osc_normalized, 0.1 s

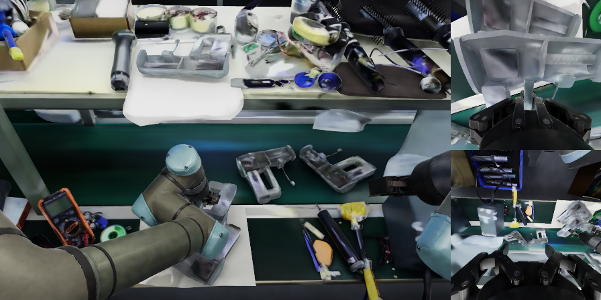R 372 -360 428, 48 0 -88, 0 100 -1, 87. L 577 37 93, 28 -10 -95, 36 93 1, 19. Camera -4 -4 952, 68 -3 -73, -2 -100 2

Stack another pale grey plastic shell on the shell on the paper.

[0.000, 0.000, 0.000, 0.000, 0.000, 0.000, -0.99, -0.132, -0.012, -0.004, -0.007, 0.027, -0.077, 1.00]
